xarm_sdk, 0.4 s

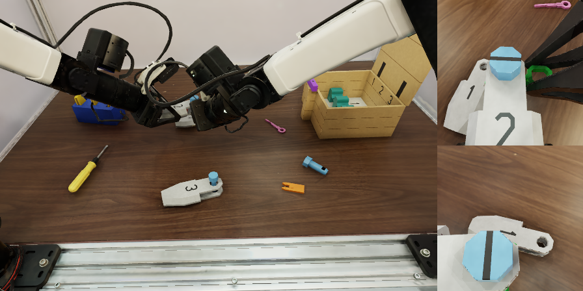R 330 53 67, 66 38 -65, 45 -89 -5, 22. L 323 130 90, 37 -68 -63, -87 -49 2, 49. Camera -215 10 454, 75 1 -66, -1 -100 -3
right.set_servo_cartesian([330.4, 52.7, 67.3, -175.4, -49.7, 23.5])
right.set_gripper_position(212)
left.set_servo_cartesian([323.4, 130.1, 89.6, 178.1, -50.9, -59.4])
left.set_gripper_position(474)

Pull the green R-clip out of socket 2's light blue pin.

right.set_servo_cartesian([328.7, 52.4, 66.2, -175.9, -49.4, 23.9])
right.set_gripper_position(171)
left.set_servo_cartesian([326.9, 134.4, 88.7, 179.7, -50.4, -59.7])
left.set_gripper_position(52)
